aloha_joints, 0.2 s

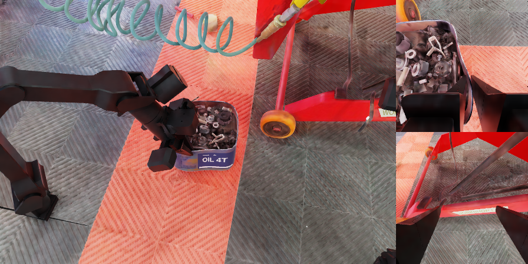R joints 1 68 65 -39 0 1, 347 -394 257, 76 1 -65, 1 -100 -1, 86. L joints -52 91 61 -31 22 31, 185 65 115, -1 -59 -81, -100 -1 3, 5. Camera -200 -50 790, 54 13 -83, 24 -97 0
[-0.901, 1.586, 1.067, -0.540, 0.386, 0.548, 0.06, 0.021, 1.179, 1.136, -0.674, 0.001, 0.011, 1.00]

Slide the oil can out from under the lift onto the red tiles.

[-0.928, 1.564, 1.060, -0.543, 0.404, 0.550, 0.00, 0.021, 1.179, 1.136, -0.674, 0.001, 0.011, 1.00]
